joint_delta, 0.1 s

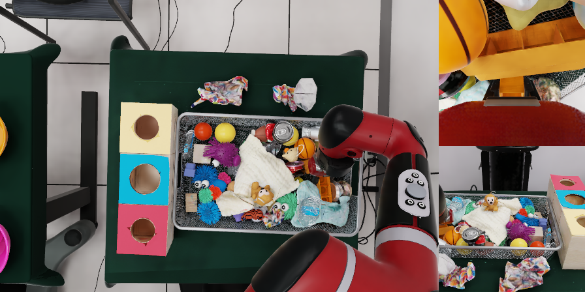R joints -31 -2 -2 46 -21 76 74, 556 -277 31, -57 -5 -82, 8 -100 0, 30. Camera 675 33 1031, -1 -1 -100, -3 -100 1

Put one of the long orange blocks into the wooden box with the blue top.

R492465501559510443498470
